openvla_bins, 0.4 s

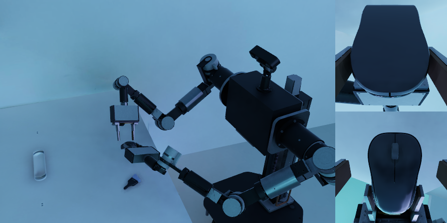R -211 134 1815, 6 99 -11, 84 1 54, 73. L -180 167 1769, -51 -28 81, -85 -1 -53, 56. Base. Camera 1255, 0 -83 -56

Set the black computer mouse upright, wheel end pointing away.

129 137 127 127 128 128 255 128 128 128 128 128 128 172 128 128 128
